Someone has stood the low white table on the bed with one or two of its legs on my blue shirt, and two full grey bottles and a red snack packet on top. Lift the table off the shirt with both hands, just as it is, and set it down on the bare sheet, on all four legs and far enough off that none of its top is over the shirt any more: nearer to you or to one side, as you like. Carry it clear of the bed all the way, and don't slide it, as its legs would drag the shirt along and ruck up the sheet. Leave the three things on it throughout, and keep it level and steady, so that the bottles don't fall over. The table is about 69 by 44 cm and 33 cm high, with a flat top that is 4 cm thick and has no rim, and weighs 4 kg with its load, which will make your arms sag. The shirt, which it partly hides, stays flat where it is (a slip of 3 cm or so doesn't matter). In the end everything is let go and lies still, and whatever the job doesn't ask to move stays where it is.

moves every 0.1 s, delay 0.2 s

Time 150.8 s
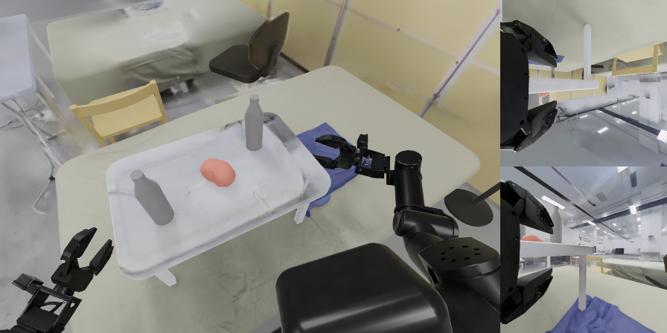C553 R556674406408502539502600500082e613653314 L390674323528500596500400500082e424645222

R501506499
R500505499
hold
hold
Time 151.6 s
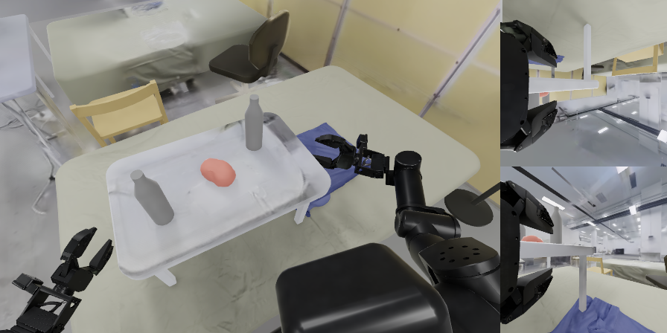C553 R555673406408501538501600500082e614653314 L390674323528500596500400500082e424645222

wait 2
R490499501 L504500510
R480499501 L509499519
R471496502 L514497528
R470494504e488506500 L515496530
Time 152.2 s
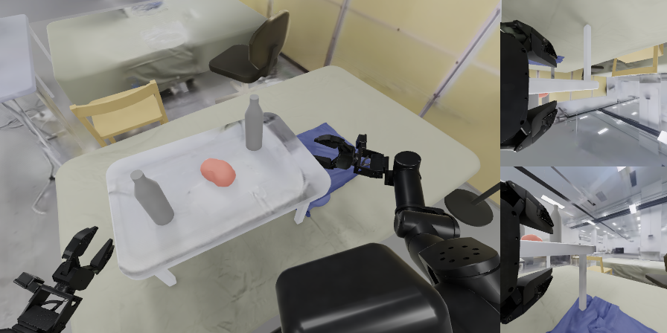C553 R553674406408502538502600499082e613653314 L391674325528501596500400501082e425646222

R473494503e492503500 L514496527501499500500e510511508
R476503499499498499500 L511495522e508509505
R483502499 L508501514
R489498501 L506502510
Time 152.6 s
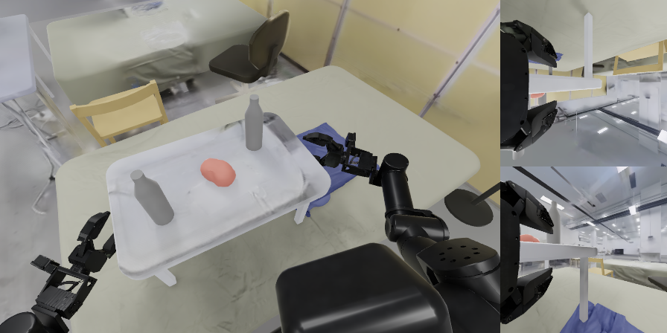C553 R542673407408501538501600499082e608656313 L397672337527500596500400500082e428649227

R494499501501500500460 L502500505500500500460
R496498500501500500460 L501501502500500500460
R498498500500500500460 L501501501500500500460
R499499499500500500460e504500499 L501501501500500500460
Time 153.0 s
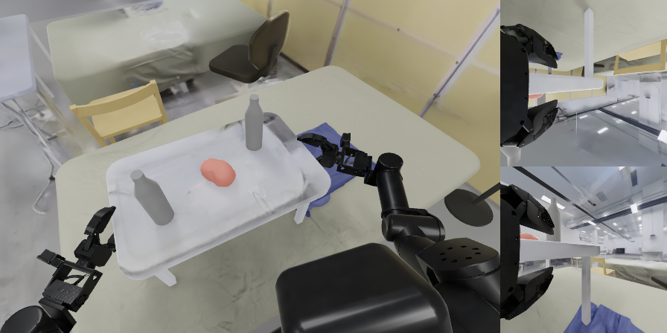C553 R539673407407501538501600499073e606657314 L398673339528500596500400500072e429650228

R500499500500500500460e504500499 L501501501500500500460
R499500499500500500460 L500500501500500500460
R499499500500500500460 L500500501500500500460
R499499500500500500460 L500500501500500500460
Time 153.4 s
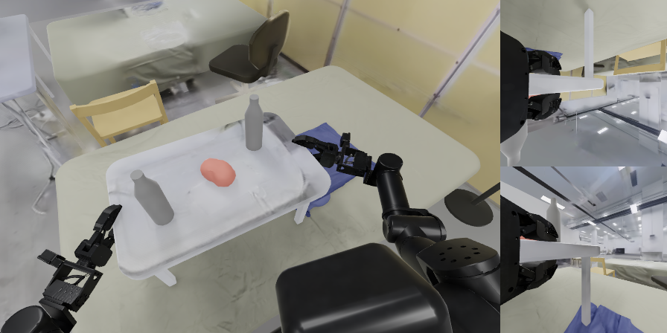C553 R539673407408501538501600499041e607657313 L398673339528500596500400500041e429650228

R499498500501500500490 L500498501501500501490
R499496501502500501490 L500496502
R498492502503499501490 L499492502502500501490
R498489502503500501490 L499489503503500502490
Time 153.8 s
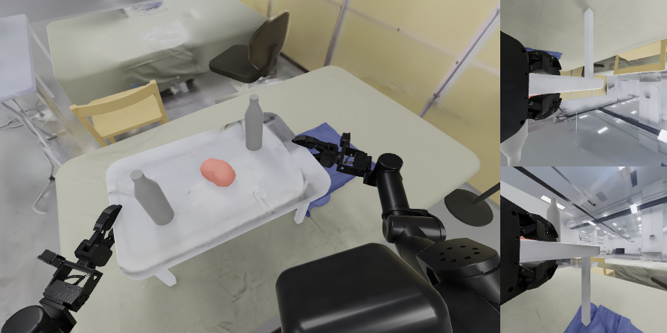C553 R539673407408501538501600500041e607657313 L398673339527500596500400500041e429650228

R498484503503500502490e507497500 L499485504504500502490
R498480504503500503490e508496501 L499480504505500502490
R498476503503500503490 L499475503504500501490
R499471503503500503490 L499469503504500500490
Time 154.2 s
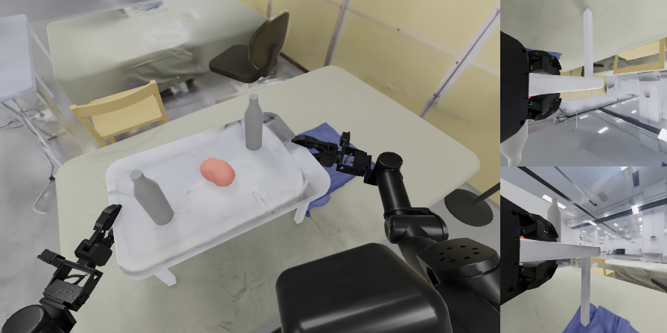C553 R539672408407502538502600501041e608656313 L398673339527500596502400500041e429651227

R500467501502500504490 L500463501505501500490e498499494
R500464499502500504490 L500459500505501500490e497499492
R500464499502500505490 L500459499505501500490
R501466499502500505490e508499498 L501462499505500500490
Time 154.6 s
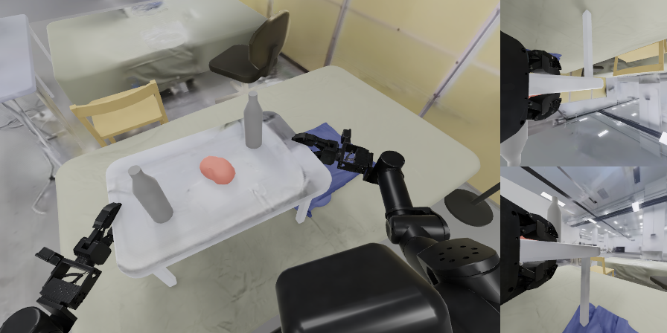C553 R539670408408504538504600499041e609656313 L398671339527503596502400503042e430651226

R501471500503500505490e509497499 L500468500506500500490
R500474501504499505490 L500473501507501500490
R499476501504499505490 L499475501507501500490
R499476501503500505490 L499474501507500500490
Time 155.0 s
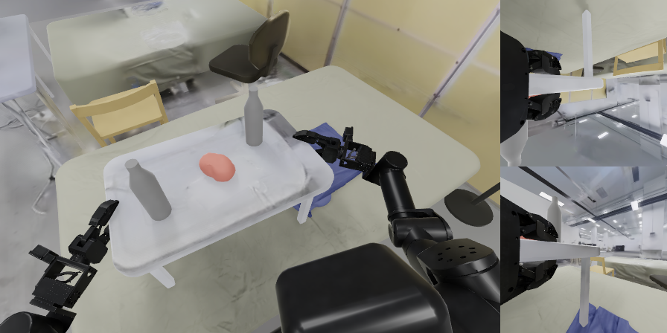C553 R539667407408505538505600498041e610657311 L399667339527505596502400504041e430653224

R498475501503500505490 L498473501507500500490
R499475502504500505490 L498473501507500500490
R499479502503500505490 L499477501506501499490
R499481501503500505490 L499479501505501499490
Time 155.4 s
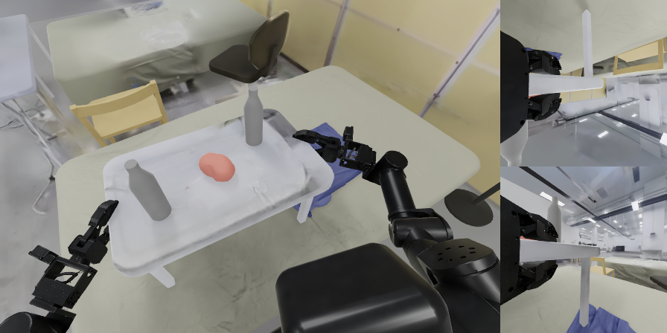C553 R539666407408505538504600498041e610657311 L398666339527504596502400503041e430652224

R500484501502500504490 L500484501504500500490
R500487501501500503490 L500489501503500500490
R500491501 L500493501
R500493501 L500495501
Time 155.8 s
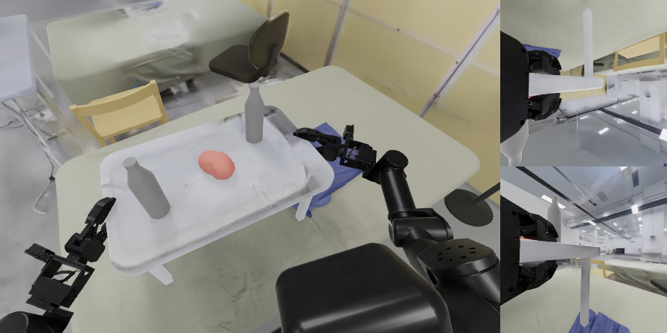C553 R539663407408502538502600500041e610657312 L398662339527501596502400500041e430652225

R500493501 L500495501
R500494500 L500496500
R500496500 L501497500
R500497500 L501497500
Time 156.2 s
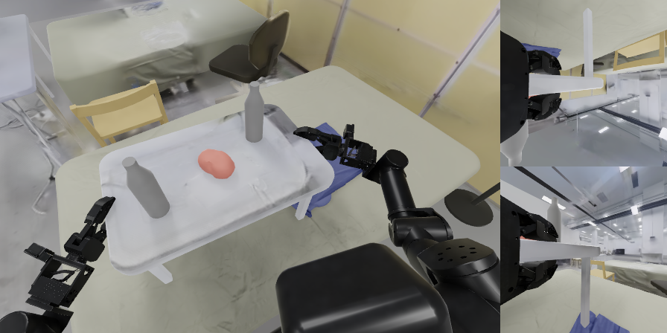C553 R539662407408501538501600500041e610657312 L398661339527500596502400499041e430652225

R500498500 L501498500
L501498500
R495497495 L497497493
R491496490501499501490 L493496486501499500490
R484498482501498500490 L488497474
R480500477500497500490 L485500468500498500490
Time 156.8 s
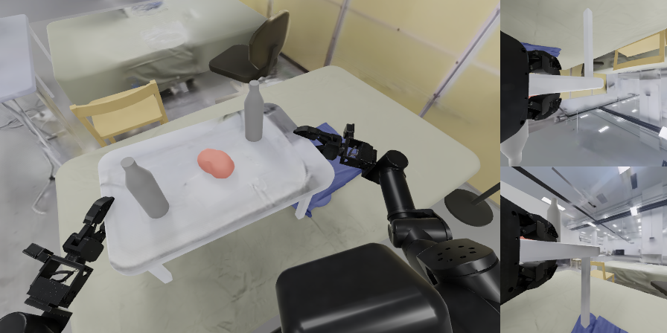C553 R537660406408499538500600501041e609659310 L397659337527499596502400498041e429652223

R484502482e501510487 L488500476
R485501482e502509486 L488500477500498500490e496497477
R482501478500498499490 L486501471500498500490e495495473
R476503473500497499490 L482502464499497500490
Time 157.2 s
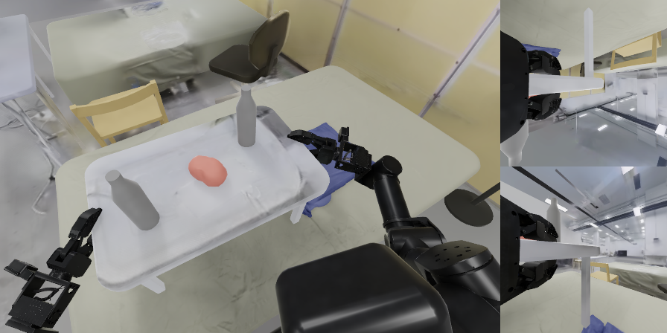C553 R532659399407499536499600502041e608663305 L393659327525498597502400497041e428651216

R484505481 L488503475
R483506481500498499490 L487504475
R480507478500498499490 L484506470499498500490
R475510473500497499490 L481508464499497500490e493486473
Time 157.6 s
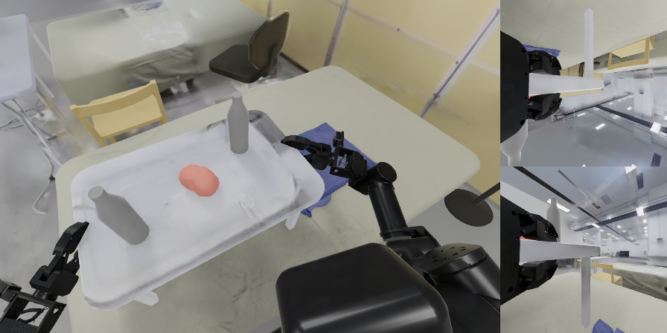C553 R525659393406499534499600502041e606667300 L388658317523498597501400497041e426649209

R482509481 L486508475499497500490e495488477
R483512481499498499490 L487511475498498500490
R481515478e502506485 L485514472498498501490
R482516480499498499490e505504488 L486513475498498501490
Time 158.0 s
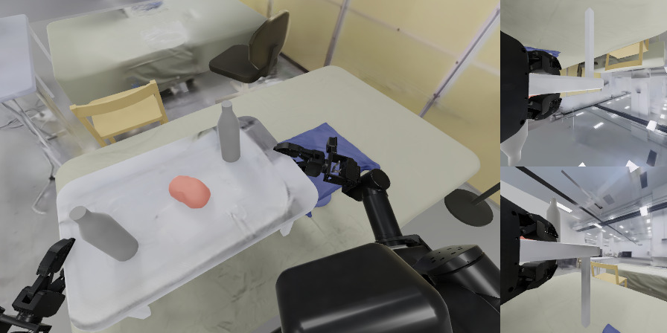C553 R518660384405498532499600502041e604671294 L383660306521497598501400496041e424645201

R486518484 L489516481
R488519486 L490518483498498500490
R490517489499498498490 L491514486498498500490e497492492
R493515494e507498500 L494513493
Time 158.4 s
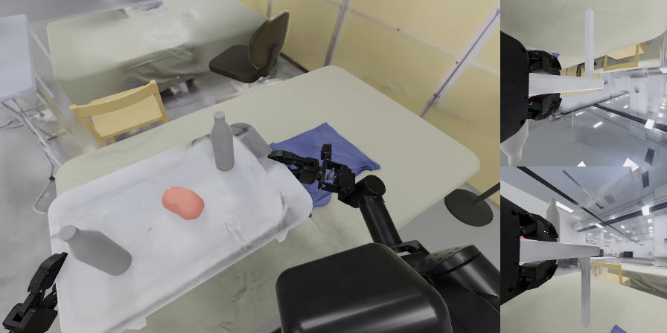C553 R513665379405498531499600502041e605672290 L379665298520497598502400497040e423642199

R496516496e509497501 L496514497
R497515496 L496511497
R497515496 L496511497
R497515496 L496511498498499500490
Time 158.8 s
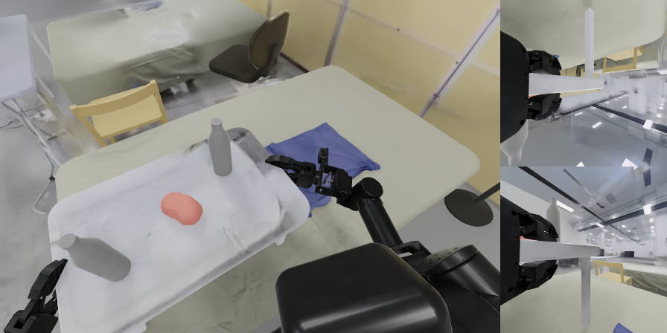C553 R512668378405498530499600502041e606672290 L378668297519497598501400497040e422641199

R498516497 L497511498497499500490
R498515496498499498490e507498500 L497511498497499500490
R497514496e508498500 L496512498496499500490
R497514496 L496512498496499500490
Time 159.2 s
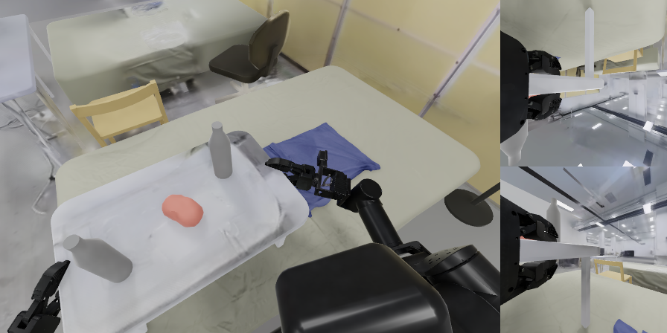C553 R512672378405499530500600501041e606672290 L378671297519498598501400498041e422641200

R497512496499499498490 L496510497497499500490
R497508496 L497509497e498495497
R497507496 L497508497e498495496
R498507496 L497508496
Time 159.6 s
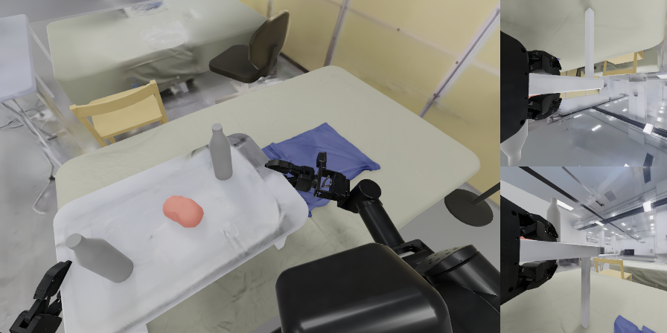C553 R512674378405500530500600500041e608672290 L378673297519500598500400500041e421641201

R498507496 L497507496
R497507496 L497507496
R498507496 L497507496
R498506496 L497507496
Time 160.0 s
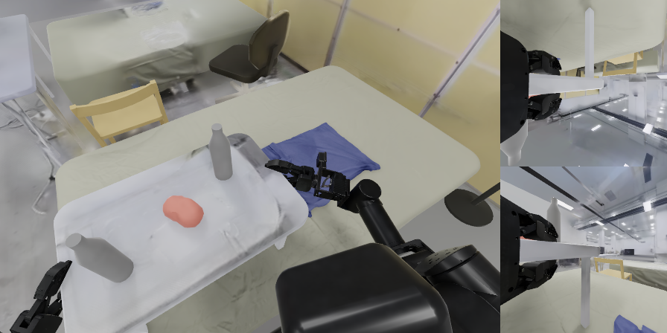C553 R512674378405500530500600500041e608672290 L378673297519500598500400500041e421639201

R498506496 L498506497
R498506497 L498506497
R499506497 L498506498
R499506497 L498506499
R499506498 L499505499
R499506498 L499505499
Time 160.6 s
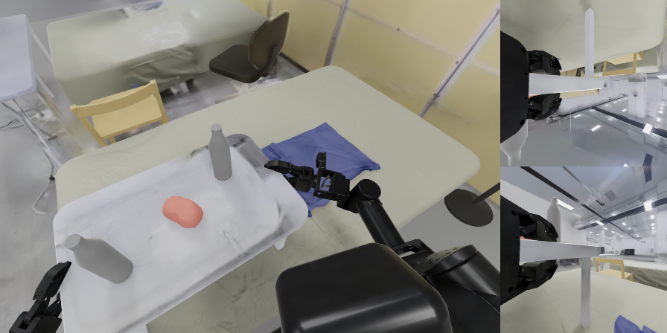C553 R512674378404500529500600500041e608672290 L378673296519500598500400500041e421639200

R499506498 L499505499
R499506498499500499540 L499505499498500501540
R499506498499500499540 L499505499498500501540
R499506498499500499539 L500504499499500500540
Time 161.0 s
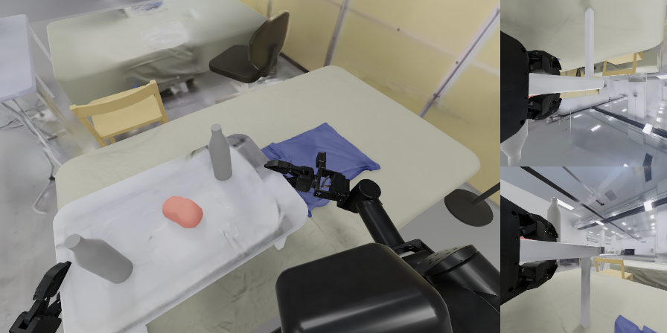C553 R512674378404500529500600500042e608672290 L377673296519500598500400500042e421639200

R501514500499500496522 L504505500499501499523
R502520501499501495508 L504505500499501499509
R502516501499501496500 L503503501
R502509500 L502501501
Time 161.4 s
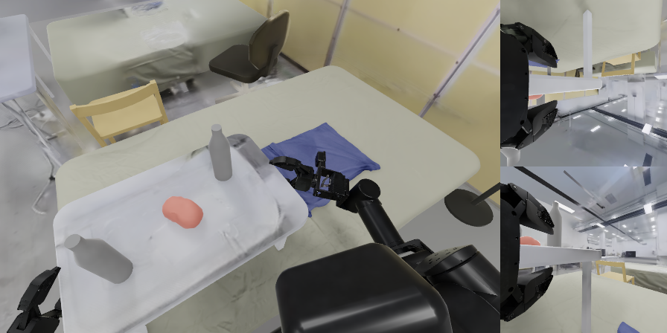C553 R511672377404499529499600501083e607672290 L377674296518501598501400501083e421639200

R501506500
R501503500
R511502501 L497500487
R522502501 L493500475
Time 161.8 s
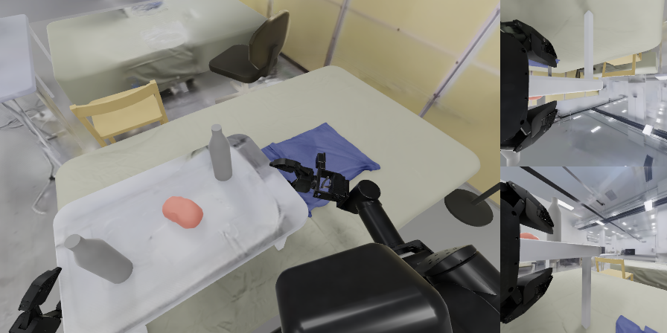C553 R511674377404501529500600500082e608672290 L377674296519501598500400501083e421639200

R529500502 L489502468
R526500501 L491502472
R521500501 L493501478
R517499501 L494501482
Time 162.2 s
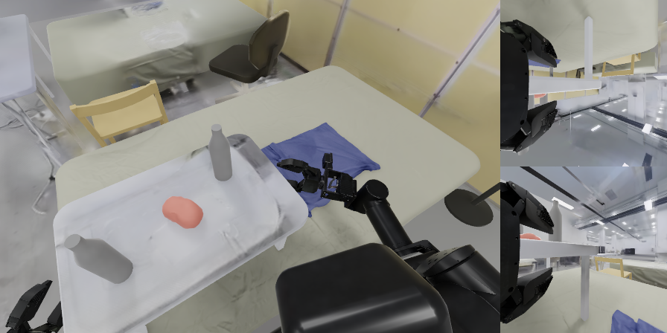C553 R520675377404501529501600500082e612670289 L374674286519500598500400500083e419636199

R513499501 L496501487
R511499501 L496501489
R509499500 L497500490
R509499501 L497500491
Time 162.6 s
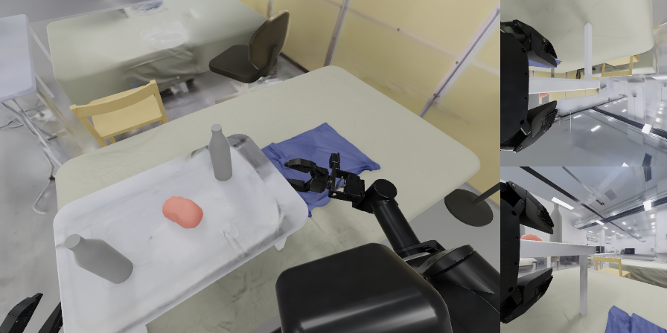C553 R525675377404501529501600500082e616669289 L373674280519500598500400500083e419634198

R508499500 L497500492
R508499501 L497501492
R508499500 L497500492
R507499501 L497499493
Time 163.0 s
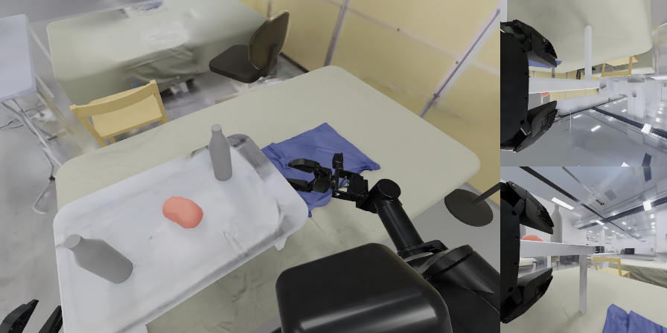C553 R528675377404501529501600500082e617669289 L372674277519501598500400501083e418633198

R504499500 L498500496
R502498500
R501498500
R501498500
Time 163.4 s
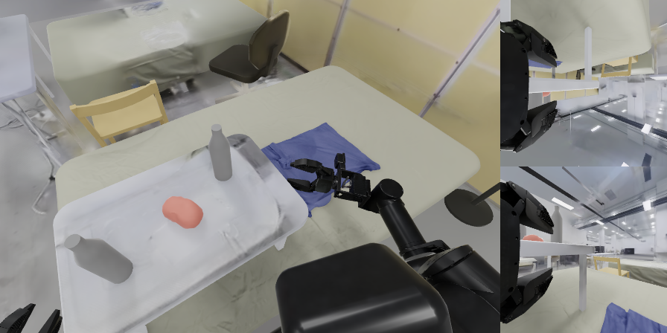C553 R529675377404501529501600499082e618668289 L372674276519501598500400501083e418633198

hold
hold
hold
hold
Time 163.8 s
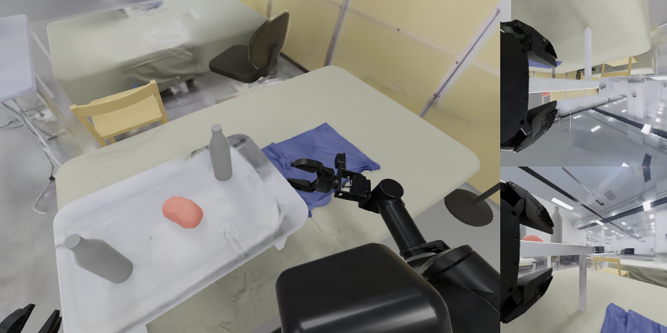C553 R530675377404501529501600500082e618668289 L371674275519501598500400501083e418633198

hold
hold
hold
hold
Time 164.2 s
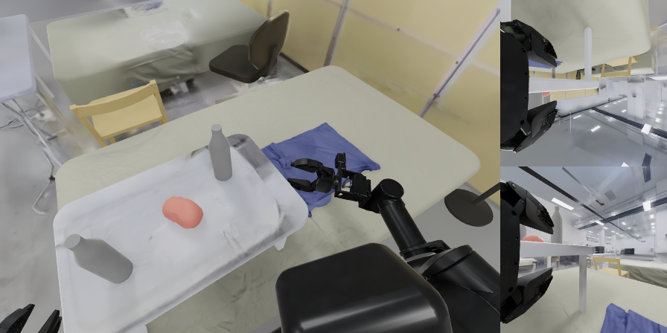C553 R530674377404501529501600500082e618668289 L371674275519501598500400501083e418632198

hold
hold
hold
hold
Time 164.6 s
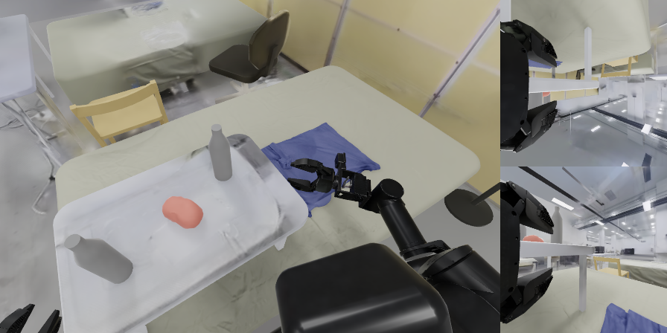C553 R530674377404501529501600500082e618668289 L371674275519501598500400501083e418632198

done
